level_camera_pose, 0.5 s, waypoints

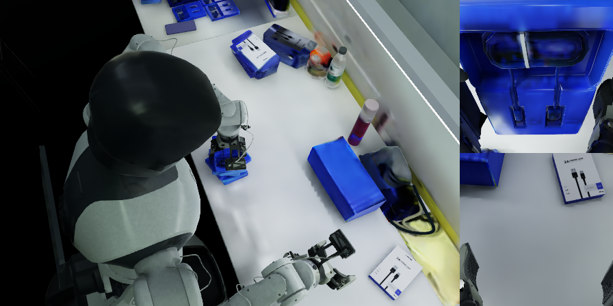R 311 1129 315, 73 57 39, 48 -2 -88, 120. L -2 1259 742, -1 100 -1, -99 -1 -12, 107. Camera 1348, 0 86 51, 100 0 0
R578782329573557539548498412120 L500815435499600499401499488107

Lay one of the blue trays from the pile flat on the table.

L503811424500600500403500525092
